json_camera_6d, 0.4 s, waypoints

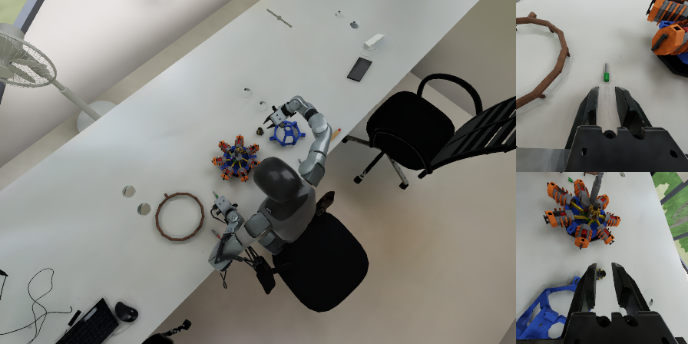R 42 -220 1207, -72 44 54, -59 -79 -14, 20. L -175 138 1221, -50 -41 76, 77 -61 18, 23. Camera 1235, -1 -30 -95
{"right": {"position": [0.042, -0.220, 1.207], "rotation": [-0.364, 0.421, -0.831, -0.593, -0.793, -0.142], "gripper": 0.020}, "left": {"position": [-0.175, 0.138, 1.221], "rotation": [-0.392, -0.681, -0.619, 0.773, -0.609, 0.179], "gripper": 0.023}}

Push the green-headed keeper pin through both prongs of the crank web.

{"right": {"position": [0.042, -0.220, 1.207], "rotation": [-0.362, 0.422, -0.831, -0.594, -0.792, -0.143], "gripper": 0.021}, "left": {"position": [-0.194, 0.124, 1.251], "rotation": [-0.363, -0.678, -0.639, 0.783, -0.594, 0.185], "gripper": 0.024}}
